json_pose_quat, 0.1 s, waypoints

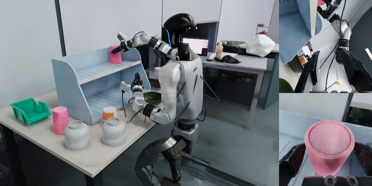R 505 -126 280, 88 22 -41, 25 -97 2, 83. L 256 2 182, 52 -73 45, -44 23 87, 36. Camera -343 922 528, 49 -78 -37, -85 -53 0
{"right": {"position": [0.505, -0.126, 0.280], "rotation": [0.058, -0.833, -0.111, -0.538], "gripper": 0.083}, "left": {"position": [0.256, 0.002, 0.182], "rotation": [0.779, 0.512, 0.103, 0.347], "gripper": 0.036}}

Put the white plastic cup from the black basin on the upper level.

{"right": {"position": [0.503, -0.124, 0.283], "rotation": [0.062, -0.833, -0.112, -0.539], "gripper": 0.084}}
